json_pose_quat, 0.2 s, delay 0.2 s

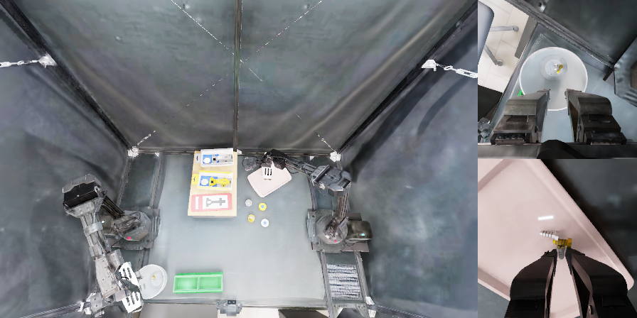R 307 -182 15, 0 -1 -100, 99 -11 0, 7. L -225 350 171, 3 1 -100, 86 50 3, 19. Camera -164 1 1135, 44 -2 -90, 1 -100 3
{"right": {"position": [0.307, -0.182, 0.015], "rotation": [0.004, 0.744, 0.668, -0.004], "gripper": 0.007}, "left": {"position": [-0.225, 0.350, 0.171], "rotation": [0.011, 0.499, 0.867, 0.011], "gripper": 0.019}}

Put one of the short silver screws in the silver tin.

{"right": {"position": [0.266, -0.160, 0.035], "rotation": [-0.008, 0.733, 0.680, 0.023], "gripper": 0.000}, "left": {"position": [-0.226, 0.350, 0.173], "rotation": [0.008, 0.499, 0.866, 0.007], "gripper": 0.020}}
